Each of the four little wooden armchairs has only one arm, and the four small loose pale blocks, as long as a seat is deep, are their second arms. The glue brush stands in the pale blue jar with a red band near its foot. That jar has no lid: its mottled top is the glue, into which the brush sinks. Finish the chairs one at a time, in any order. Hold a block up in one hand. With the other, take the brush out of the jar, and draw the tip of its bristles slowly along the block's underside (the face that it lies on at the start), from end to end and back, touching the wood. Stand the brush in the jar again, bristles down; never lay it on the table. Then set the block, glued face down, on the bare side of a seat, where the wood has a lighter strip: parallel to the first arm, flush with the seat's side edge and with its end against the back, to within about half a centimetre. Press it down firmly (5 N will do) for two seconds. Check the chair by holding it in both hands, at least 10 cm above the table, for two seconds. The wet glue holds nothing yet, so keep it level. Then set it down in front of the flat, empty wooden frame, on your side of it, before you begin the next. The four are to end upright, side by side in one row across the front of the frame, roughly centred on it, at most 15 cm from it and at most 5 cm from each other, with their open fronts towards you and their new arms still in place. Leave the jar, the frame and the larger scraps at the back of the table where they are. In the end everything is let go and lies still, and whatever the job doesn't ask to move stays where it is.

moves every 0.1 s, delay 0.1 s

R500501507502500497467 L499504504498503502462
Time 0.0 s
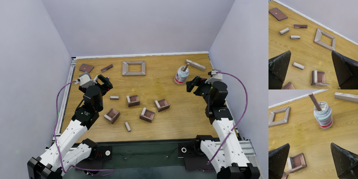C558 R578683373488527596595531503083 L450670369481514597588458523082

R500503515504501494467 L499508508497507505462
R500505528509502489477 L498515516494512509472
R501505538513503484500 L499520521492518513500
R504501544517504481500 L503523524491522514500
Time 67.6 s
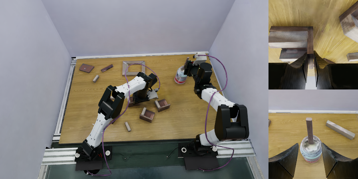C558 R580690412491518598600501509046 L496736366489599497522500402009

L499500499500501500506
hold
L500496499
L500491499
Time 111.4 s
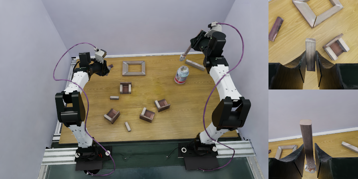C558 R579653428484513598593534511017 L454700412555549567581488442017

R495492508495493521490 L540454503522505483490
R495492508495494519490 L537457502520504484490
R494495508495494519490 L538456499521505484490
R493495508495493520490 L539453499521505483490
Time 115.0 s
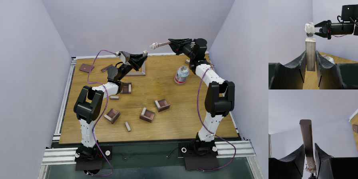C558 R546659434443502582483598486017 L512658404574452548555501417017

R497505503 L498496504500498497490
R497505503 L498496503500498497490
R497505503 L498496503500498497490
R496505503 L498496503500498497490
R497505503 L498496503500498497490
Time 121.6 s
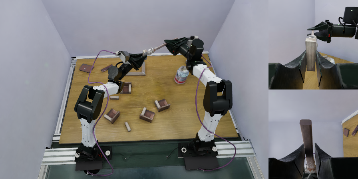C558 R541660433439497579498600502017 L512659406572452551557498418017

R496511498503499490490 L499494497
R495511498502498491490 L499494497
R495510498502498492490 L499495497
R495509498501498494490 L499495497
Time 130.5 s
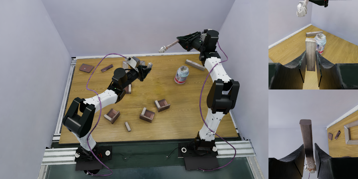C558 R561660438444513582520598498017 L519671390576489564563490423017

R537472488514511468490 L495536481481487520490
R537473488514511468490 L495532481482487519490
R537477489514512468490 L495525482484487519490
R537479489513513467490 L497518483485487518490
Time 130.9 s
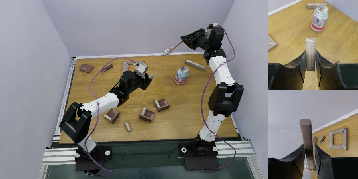C558 R566656436450516585543590508017 L521687382570521568571487431017

R535480489514513467490 L497514483486487516490
R534481488513513467490 L497514483485486516490
R531485487513513467490 L497520482484486516490
R528492486512513468490 L498525483483486517490
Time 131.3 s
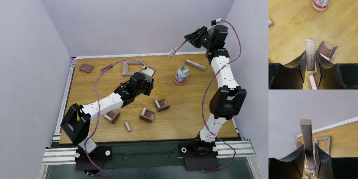C558 R570653434458517589563576515017 L522693374561542567577490437017

R524499486511513468490 L499532482482486518490
R522500488511513468490 L498535481481486518490
R519497489513512468490 L498535479481486518490
R519494490514512467490 L498534478482486518490
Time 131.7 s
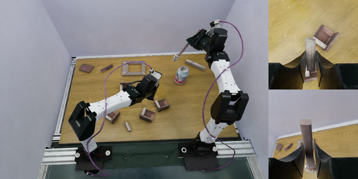C558 R574656431470518593583554516017 L525702366544566560584494446017

R520492490515512469490 L499535478484487516490
R520490491515512471490 L500537477486488514490
R520490492514512475490 L499535480489489512490
R519493493514512475490 L500529486494491507490
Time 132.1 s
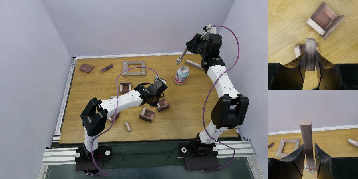C558 R574659428477516596594531517017 L526714357528583548588499452017

R519495493513512477490 L502522492499492503490
R518496493512511478490 L503516497502494500490
R519490494511510483490 L502514501503494499490
R520488496510509487490 L502510505504495499490
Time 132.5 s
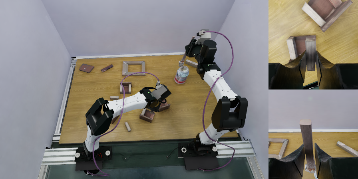C558 R574664427483513598598513516017 L526720351521588544589501455017

R519488496509508491490 L504505509504495498490
R517490495507508493490 L505503510505496497490
R516493495506507494490 L505503510505496497490
R515493495506507495490 L505503510505497498490
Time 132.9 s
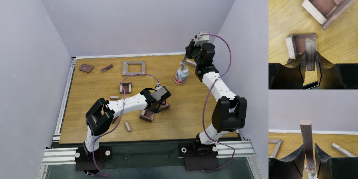C558 R575666427485510598599506514017 L525722350520588544590501456017

R515494495506506495490 L504502510504497498490
R515494495505507496490 L505501509504497498490
R515491495505506496490 L505501509504497498490
R515488496505506496490 L505502509504497498490
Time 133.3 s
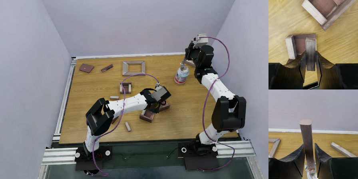C558 R575669427486509599599504514017 L525722350520588544590501457017

R515486496505506496490 L505502509504497498490
R515487496504506496490 L505502509504497498490
R515488496504506497490 L505502509504497498490
R515488495504506497490 L505501509504497498490
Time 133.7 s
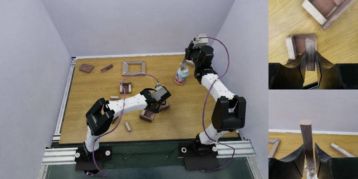C558 R575668427486508599599504514017 L525722350520588544590501457017

R515488495504506497490 L504502509504497498490
R514489495503506497490 L503502506503498499490
R515489495503506497490 L502501505
R515489495503506497490 L501502504
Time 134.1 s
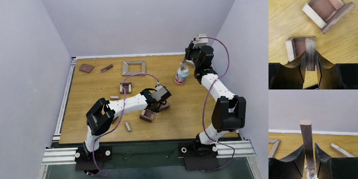C558 R575668427486508599599504514017 L526722352520586546591501458017

R515489495503506497490 L501502503
R515489495503506497490 L501502503
R515489495503506497490 L501502503
R513489496503506497490 L501502503
R509492497502504498490 L501502503
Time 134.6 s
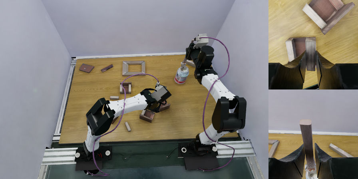C558 R575668426487507599599503513017 L526722352520586546591501458017

R507497499501503499490 L501502503
R505501501 L501502503
R504502501 L501502503
R504502501 L500502502
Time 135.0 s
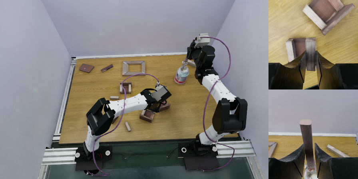C558 R577665426490505599599501510017 L527722352520586547591501458017

R504502501
R503502501
R503502501
R503502501
R503502501
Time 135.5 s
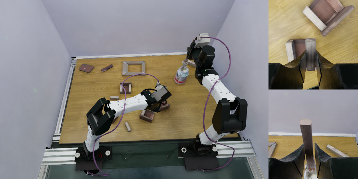C558 R577665426490505599599501510017 L527722353520586548591501459017

R503502501
R503502501
R503502501
R504505501 L501503500500498500490
R505507501 L502508501
R505514501 L503514501500497500490
R504519501 L504520500500497500490
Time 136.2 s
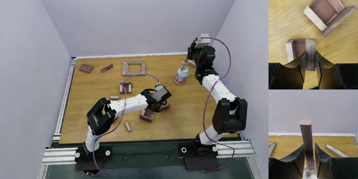C558 R578666425491505599600501509017 L527724353519586548592502460017

R502525502 L503521499
R501527502 L503520498
R500533504 L503517498
R499539505 L503514498
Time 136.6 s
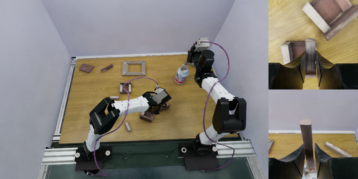C558 R579671425492505600600501508017 L526730353517586548592503462017

R499547506 L503511497
R498551505 L502509496
R498539505 L502505496
R498537505 L502503496
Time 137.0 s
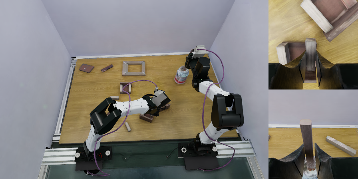C558 R579686424492507599600501508017 L526735351517586548593502462017

R498535505503499500490 L501502496
R497532504503499500490 L501500496
R497533503 L500500495
R497527504 L500499495
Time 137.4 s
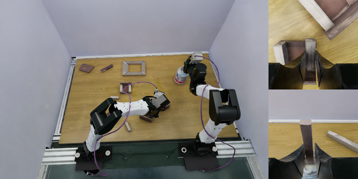C558 R579697425492507599600501508017 L526737350517586548593502462017

R497516504 L500498495
R497510503 L500496496
R497506502 L501495497
R497505502 L501495497
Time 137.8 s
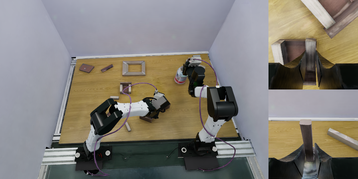C558 R580701425492505600600501508017 L525738349517586548593503462017

R497507502 L501495497
R497509502 L501495497
R497510502498499500530 L501495497
R497510501498499500530 L501495497
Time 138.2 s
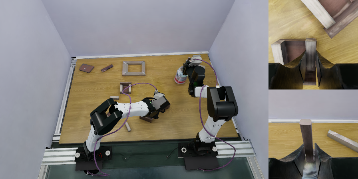C558 R579700425492503600600501508017 L525738349517586549593503462017

R497510501498499500527 L501495497
R497511501 L501495497
R497512501497499500500 L501495497
R497513501496499500500 L501496497
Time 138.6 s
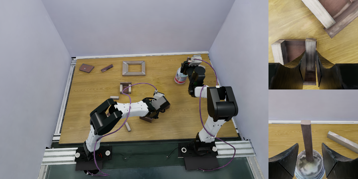C558 R579699425492502600600501508046 L525738349517586549593503463017

R497513501496499500500 L501496498
R498507494496499500500 L501496499
R498502486496499500500 L500496500
R498496478496499500500 L500496500
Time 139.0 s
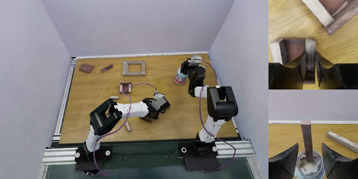C558 R580700425492502600600501508046 L526738348517586549593503463017

R498486475 L500496500
R498480478 L501496500
R499484482 L501496501
R499495485497499500500 L501496501
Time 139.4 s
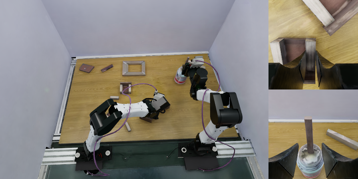C558 R580695418492501600600501508046 L525738348517586549593503463017

R499502487495499500500 L501496501
R499503489495499500500 L501496501
R499501489496499500500 L501496501
R499499489497499500500 L501496501
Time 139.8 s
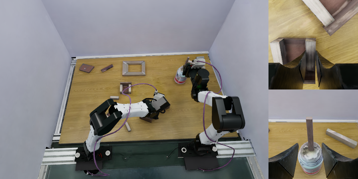C558 R580693415492502600600501508046 L526738348517586549593502463017

R499500489497499500500 L501496501
R499500491497499500500 L500497501
R500502494497499500500 L500498501
R499504496496499500500 L500498501
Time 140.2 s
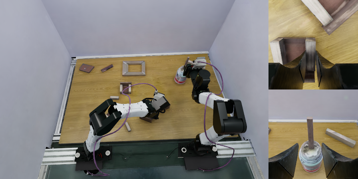C558 R580691413492502600600501508046 L526737348518586548593502462017

R499506497496499500500
R499506497496499500500
R499504497 L500499502
R499503497 L500499502
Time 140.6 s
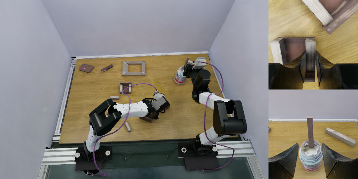C558 R580691412492503600600501508046 L526737348518586548593502462017

R499502497 L500499502
R499502498 L501499502
R499502498 L501499501
R499502498 L501499501
R499502498 L500499502
R499502498 L500499502
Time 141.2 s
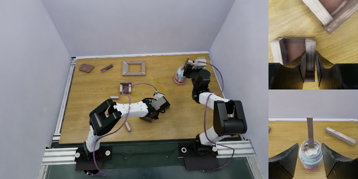C558 R580691412492503600600501508046 L526737348518586548593502462017

R499502498 L500499502
L501499501
hold
hold
